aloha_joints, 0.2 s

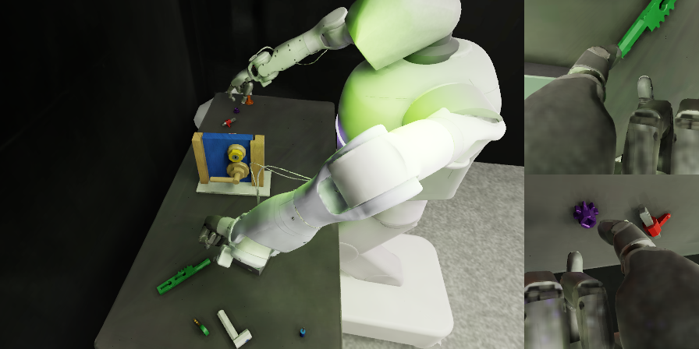R joints 80 -59 -16 60 -72 1 -10, 541 -491 56, 15 9 -98, -76 65 -5, 32, tips -52 -70 199, -48 -109 198, -29 -73 101, -9 -76 96, 11 -84 87. L joints 118 -40 -75 83 -129 -26 -14, 527 305 76, 53 26 -81, 60 -79 14, 34, tips -46 75 196, -46 117 196, -23 80 98, -2 81 92, 15 86 84. Camera 364 727 826, 4 -70 -72, -100 -5 0
[2.061, -0.702, -1.317, 1.457, -2.256, -0.461, -0.245, 0.36, -0.046, 0.075, 0.196, -0.046, 0.117, 0.196, -0.023, 0.080, 0.098, -0.002, 0.081, 0.092, 0.015, 0.086, 0.084, 1.400, -1.037, -0.283, 1.045, -1.249, 0.018, -0.174, 0.34, -0.052, -0.070, 0.199, -0.048, -0.109, 0.198, -0.029, -0.073, 0.101, -0.009, -0.076, 0.096, 0.011, -0.084, 0.087]

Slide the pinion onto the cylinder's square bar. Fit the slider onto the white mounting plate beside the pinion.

[2.047, -0.670, -1.334, 1.452, -2.245, -0.462, -0.277, 0.38, -0.046, 0.075, 0.196, -0.045, 0.116, 0.195, -0.023, 0.080, 0.098, -0.002, 0.081, 0.092, 0.015, 0.086, 0.084, 1.400, -1.037, -0.283, 1.045, -1.249, 0.018, -0.174, 0.36, -0.052, -0.070, 0.199, -0.048, -0.108, 0.198, -0.029, -0.073, 0.101, -0.009, -0.077, 0.096, 0.011, -0.084, 0.087]
